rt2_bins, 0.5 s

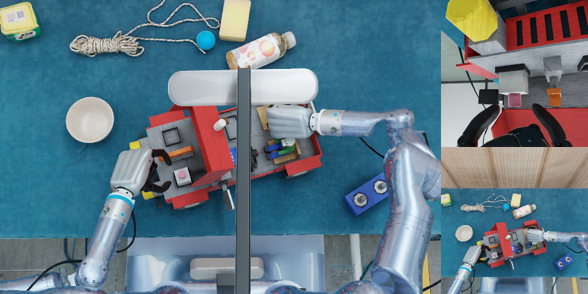R 450 -143 74, 21 -16 -96, -18 96 -20, 6, tips -26 101 103, -49 107 128, -53 87 95, -55 85 65, -70 83 53. L 292 133 136, 0 -84 -54, 100 -1 3, 36, tips 22 98 118, 45 123 139, 38 76 82, 48 75 63, 62 70 51. Camera 49 14 1346, 25 0 -97, 0 -100 0

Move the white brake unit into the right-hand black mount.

0 128 128 128 128 128 128 255 128 128 128 128 128 128 128 128 128 128 128 128 128 128 128 129 124 127 120 133 135 162 128 128 128 128 128 128 128 128 128 128 128 128 128 128 128
